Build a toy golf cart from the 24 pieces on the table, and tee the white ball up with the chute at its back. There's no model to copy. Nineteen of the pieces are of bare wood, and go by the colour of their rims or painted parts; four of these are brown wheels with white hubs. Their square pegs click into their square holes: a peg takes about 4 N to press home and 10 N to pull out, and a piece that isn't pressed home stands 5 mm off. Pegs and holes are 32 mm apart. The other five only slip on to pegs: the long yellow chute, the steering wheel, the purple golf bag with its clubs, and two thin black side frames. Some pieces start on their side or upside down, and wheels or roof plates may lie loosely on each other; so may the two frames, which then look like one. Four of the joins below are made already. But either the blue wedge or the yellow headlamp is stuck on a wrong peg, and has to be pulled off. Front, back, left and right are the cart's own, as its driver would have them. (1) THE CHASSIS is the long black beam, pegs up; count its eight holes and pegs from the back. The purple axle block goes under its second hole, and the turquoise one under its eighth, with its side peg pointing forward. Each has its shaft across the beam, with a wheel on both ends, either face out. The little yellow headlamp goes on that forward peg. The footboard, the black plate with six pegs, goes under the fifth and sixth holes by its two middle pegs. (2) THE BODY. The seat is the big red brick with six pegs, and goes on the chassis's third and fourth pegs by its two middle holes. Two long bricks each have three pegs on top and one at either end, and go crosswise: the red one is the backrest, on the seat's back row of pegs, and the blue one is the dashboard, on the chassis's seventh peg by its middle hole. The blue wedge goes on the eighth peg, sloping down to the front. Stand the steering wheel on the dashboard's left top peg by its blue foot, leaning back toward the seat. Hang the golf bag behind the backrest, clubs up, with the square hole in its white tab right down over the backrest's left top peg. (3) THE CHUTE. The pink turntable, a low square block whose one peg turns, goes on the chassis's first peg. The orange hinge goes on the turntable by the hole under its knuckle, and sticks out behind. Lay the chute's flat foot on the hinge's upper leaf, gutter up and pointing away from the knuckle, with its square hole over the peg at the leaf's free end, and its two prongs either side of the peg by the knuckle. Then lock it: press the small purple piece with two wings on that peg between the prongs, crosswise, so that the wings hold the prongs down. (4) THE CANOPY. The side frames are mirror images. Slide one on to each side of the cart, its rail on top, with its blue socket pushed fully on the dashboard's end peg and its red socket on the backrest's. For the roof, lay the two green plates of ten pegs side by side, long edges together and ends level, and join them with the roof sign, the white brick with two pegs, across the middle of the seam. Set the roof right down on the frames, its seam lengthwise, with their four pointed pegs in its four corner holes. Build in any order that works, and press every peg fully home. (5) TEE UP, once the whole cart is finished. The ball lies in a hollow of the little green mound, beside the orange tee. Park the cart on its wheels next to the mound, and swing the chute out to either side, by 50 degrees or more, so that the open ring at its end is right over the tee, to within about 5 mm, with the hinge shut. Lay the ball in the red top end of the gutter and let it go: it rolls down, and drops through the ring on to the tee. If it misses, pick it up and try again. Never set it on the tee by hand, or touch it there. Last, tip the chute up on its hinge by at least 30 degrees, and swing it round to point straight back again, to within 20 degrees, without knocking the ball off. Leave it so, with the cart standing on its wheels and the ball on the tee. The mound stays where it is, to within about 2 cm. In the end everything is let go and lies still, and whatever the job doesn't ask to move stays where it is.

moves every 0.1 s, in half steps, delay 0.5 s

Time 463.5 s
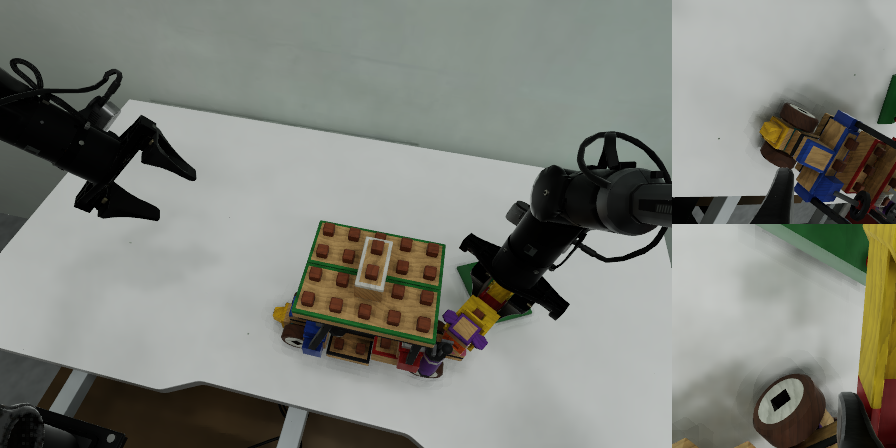C554 R555637311487598487572501431032 L448605334564576507570438534073

R506498499
R506498499
R504498499
hold
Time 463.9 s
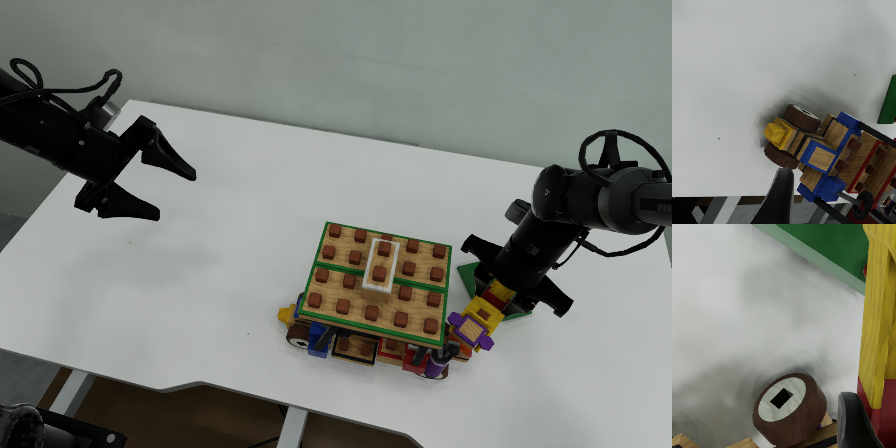C554 R556637311488598487575500434032 L448605334564576507570438534073

hold
hold
hold
R502498498502506500500
